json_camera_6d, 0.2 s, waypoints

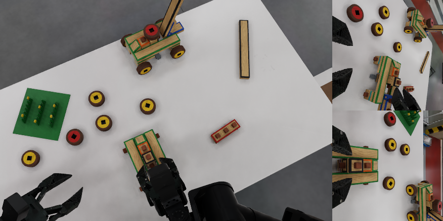R -37 150 893, -30 -41 86, 91 -41 12, 44. L -247 198 873, 57 -38 72, 71 67 -21, 44. Camera 1004, 0 -31 -95
{"right": {"position": [-0.037, 0.150, 0.893], "rotation": [-0.300, -0.819, -0.489, 0.906, -0.406, 0.124], "gripper": 0.044}, "left": {"position": [-0.247, 0.198, 0.873], "rotation": [0.403, -0.639, -0.655, 0.712, 0.668, -0.214], "gripper": 0.044}}

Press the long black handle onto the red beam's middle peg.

{"right": {"position": [-0.037, 0.153, 0.886], "rotation": [-0.296, -0.820, -0.490, 0.904, -0.406, 0.133], "gripper": 0.045}, "left": {"position": [-0.247, 0.198, 0.873], "rotation": [0.402, -0.640, -0.655, 0.713, 0.667, -0.215], "gripper": 0.045}}
